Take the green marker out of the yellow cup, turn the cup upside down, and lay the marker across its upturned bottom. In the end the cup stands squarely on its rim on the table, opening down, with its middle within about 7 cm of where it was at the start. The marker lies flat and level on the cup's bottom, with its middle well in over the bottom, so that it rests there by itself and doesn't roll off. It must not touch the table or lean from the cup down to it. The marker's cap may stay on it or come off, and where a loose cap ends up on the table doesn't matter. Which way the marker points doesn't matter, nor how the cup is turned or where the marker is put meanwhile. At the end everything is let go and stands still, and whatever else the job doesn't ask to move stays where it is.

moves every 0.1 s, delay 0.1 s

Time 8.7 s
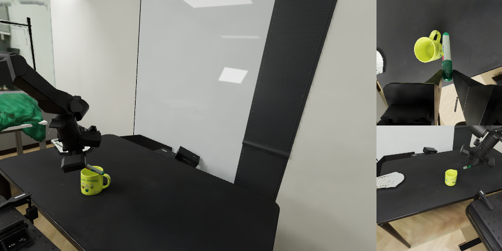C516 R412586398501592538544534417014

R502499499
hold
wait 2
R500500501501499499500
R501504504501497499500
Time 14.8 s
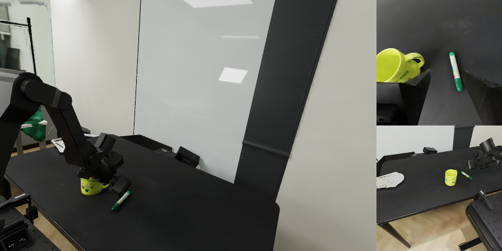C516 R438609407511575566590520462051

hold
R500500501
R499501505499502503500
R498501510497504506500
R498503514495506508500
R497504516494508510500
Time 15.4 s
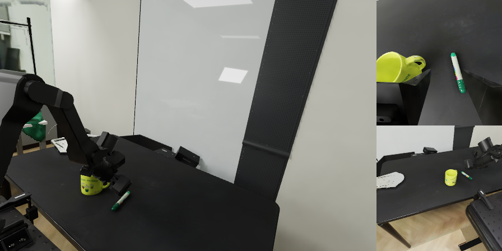C516 R438609410509577563588523459051

R497504518493510512500
R495502520492511514500
R494502521490512515500
R493502520489514515500
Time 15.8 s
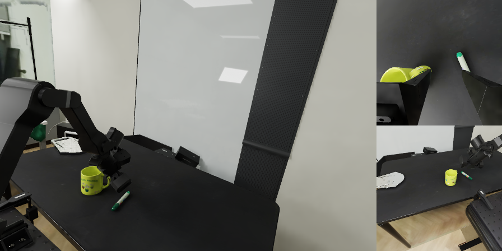C516 R436610418504584554576532444051

R493501518488516515500
R492499516488517515500
R492498513487517515500
R490497510486517514500
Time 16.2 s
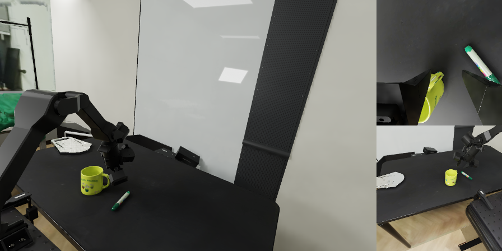C516 R433611425497592540554535424051

R490496506486518512500
R490494504487518511500
R490494501487517510500
R491494499488516508500
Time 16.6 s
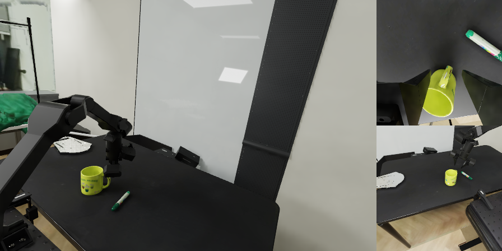C516 R430609427490596524528526408051

R492494497489514507500
R493495496490512505500
R494495496492510504500
R495497496494507503500
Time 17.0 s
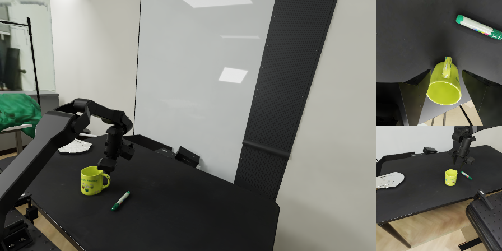C516 R427606427485598512508514401051

R497498498496504502500
hold
hold
hold
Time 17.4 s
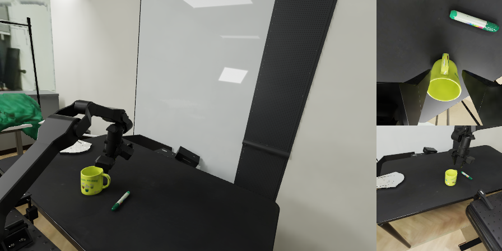C516 R425606426483598508503509400051

hold
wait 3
R499505501500501500481
R500511502499502500481
R499513502498502500492
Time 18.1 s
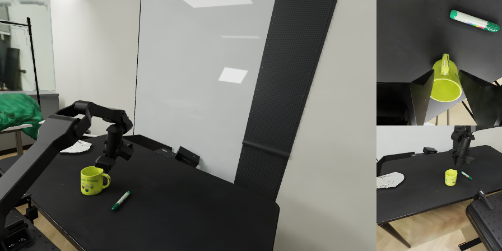C516 R425607426483598508502509400031

R498513501498501500508
R497511501
R498512501
R498513501
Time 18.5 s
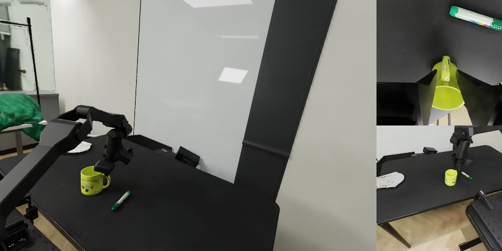C516 R425612426483598507501507400031

R498513501499501500500
R498510501
R498508500
R499504501
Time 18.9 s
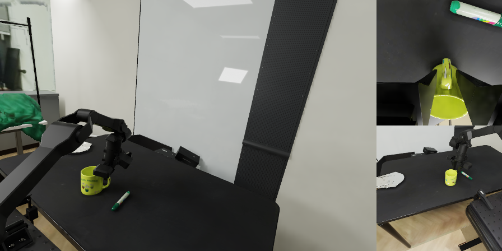C516 R424617427483598506500506400031

R499503501
R499501501500500500469
R500501499500500500469
R500499500500500500483
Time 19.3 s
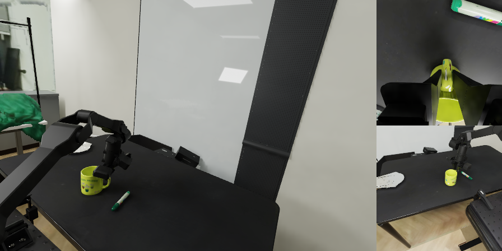C516 R424618427483598506500506400014

R500499500500500500488
R500500500500500500488
R500500500500500500488
R500489499500497493490
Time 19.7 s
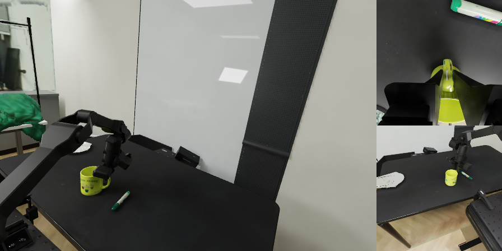C516 R424618427483598506500506400012

R500477499501493486490
R500476499502489484490
R499479500502486486490
R499485499500484488490
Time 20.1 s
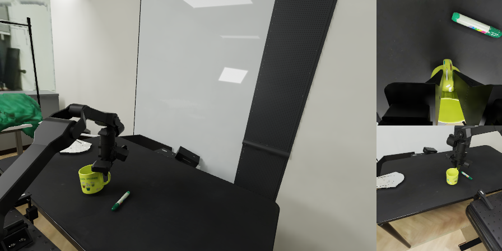C516 R423611426499600506512506401012

R499488498499483488490
R498490498499483489490
R497491498499482490490
R498492498498481492490
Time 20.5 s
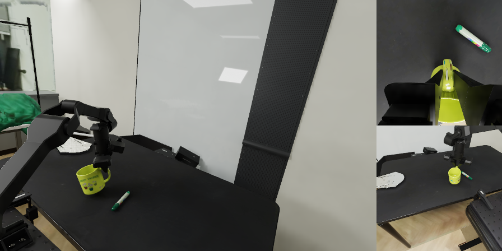C516 R423607426512599505536501407012

R498493498498481494490
R497494498501481495490
R497494498503481495490
R497495498504481495490
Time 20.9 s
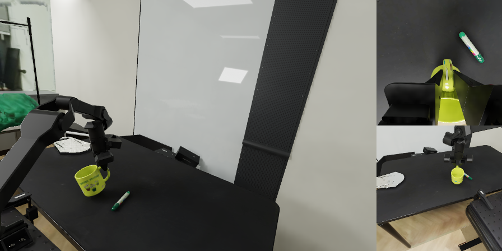C516 R422605425518598508559496419012

R496494498505480495490
R496495497505480495490
R496494498505481495490
R496494498506481496490
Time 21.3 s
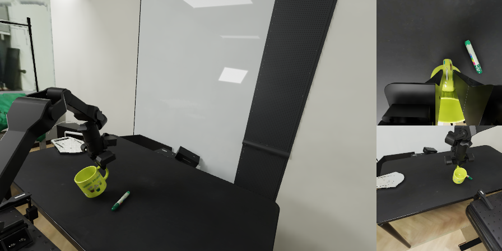C516 R420603423520596520579496438012

R496494498506481496490
R495495498507481497490
R494495498508481497490
R494495497508481498490
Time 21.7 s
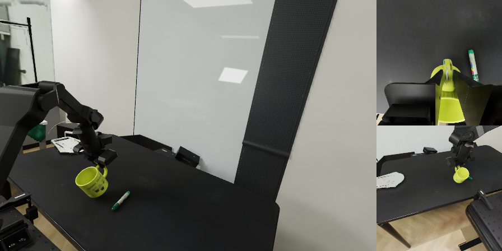C516 R419602422517593533592497460012

R494495497508481497490
R494494497509482498490
R494495497510482499490
R493495496512483499490
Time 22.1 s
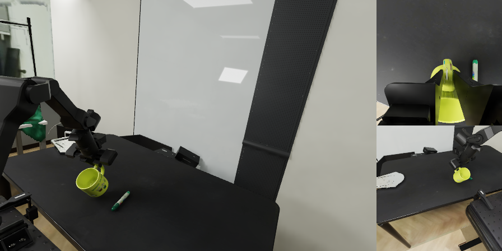C516 R416600421509588546599498485012

R493496496513484499490
R492495495515487500490
R492496495515490500490
R494497496511494501490
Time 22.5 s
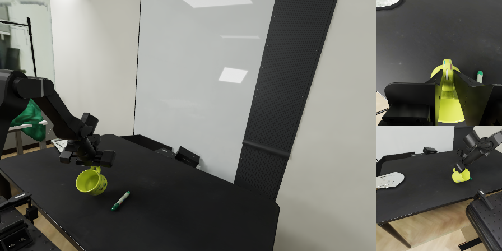C516 R414599419498578562600499505012

R495497497511498501490
R494498497513500501490
R494499496513500501490
R496499497513500501490
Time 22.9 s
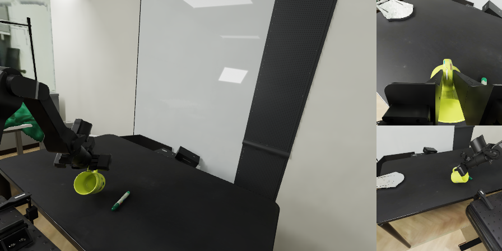C516 R411599417495567574600499509012

R497500498513500501490
R496501498512500501490
R497500499509500501490
R498500499508500501490
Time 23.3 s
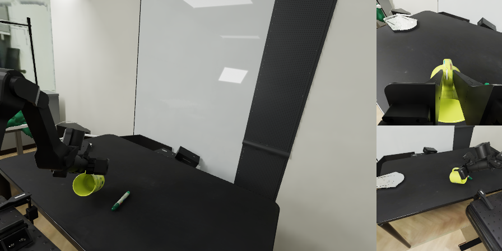C516 R410599416494554584600498508012

R499501499509500501490
R499501500510500501490
R498501500510500501490
R498501500508500501490
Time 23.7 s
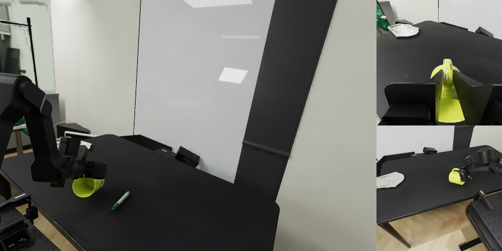C516 R409600415493544590600498508012

R499501500507500500490
R499502500507500500490
R499502500508500501490
R499502500509500501490
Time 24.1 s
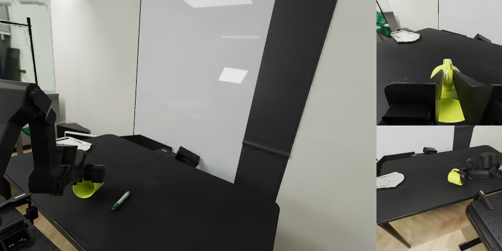C516 R409602415493535593600498508012

R500502500509500501490
R500501500506500500490
hold
hold
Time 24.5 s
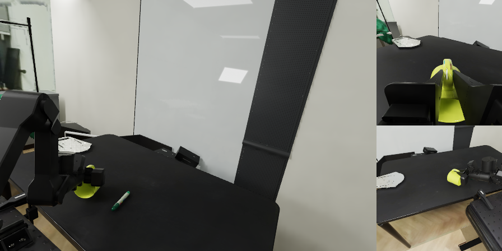C516 R408603415493526596600498508012

hold
R499498501
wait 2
R500505500
R500510500
R500509500
R500506501
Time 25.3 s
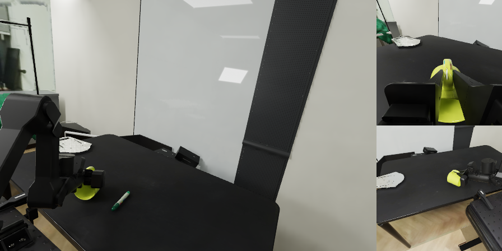C516 R408605415493526596600498508012

R500504499
R500505496
R500505495499500500514
R500503498499500500513
